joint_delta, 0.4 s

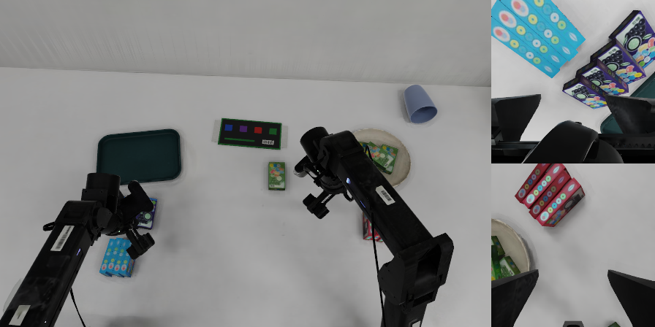R joints 24 116 107 -84 19 -17, 370 -210 84, 6 -31 -95, -65 71 -27, 87. L joints 1 76 55 -51 7 50, 281 286 63, 27 -12 -96, 75 65 14, 87. Camera 18 18 883, 48 1 -88, 4 -100 1

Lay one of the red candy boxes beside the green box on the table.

R485453401485579365501 L471586568477484637501
